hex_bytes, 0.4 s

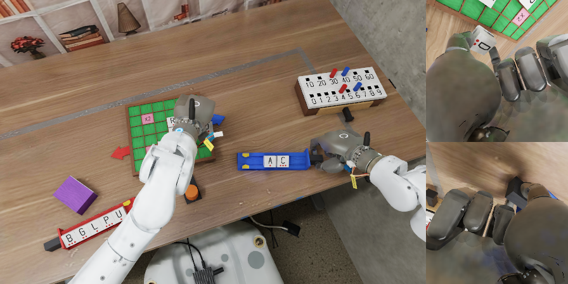R 293 762 317, -1 100 1, -1 1 -100, 16, tips -58 -150 228, -57 -175 229, -30 -138 133, -6 -138 135, 8 -150 123. L -18 674 370, -6 99 14, -12 -15 98, 29, tips -64 146 220, -66 187 222, -35 150 122, -17 156 123, 5 158 114. Camera 783, 0 90 44, 100 0 0

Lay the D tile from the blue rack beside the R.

800800800800800800E368008008008008008008008008008008008008008008009B09D9840A1987A755C31800800800800800800800800800800800800800800800
